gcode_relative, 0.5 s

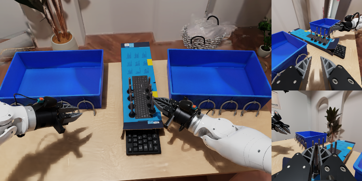R 559 -77 131, 58 81 -2, 81 -58 -1, 8. L 500 200 150, 50 -69 -52, -81 -59 0, 22. Camera 81 -5 796, 62 0 -78, 0 -100 0

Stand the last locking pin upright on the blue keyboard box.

T1 G91 G1 X0.5 Y0.6 Z-15.1 A0.8 B-1.1 C-0.3 S0.0
T2 G91 G1 X0.0 Y0.0 Z0.0 A0.0 B0.0 C0.0 S22.7
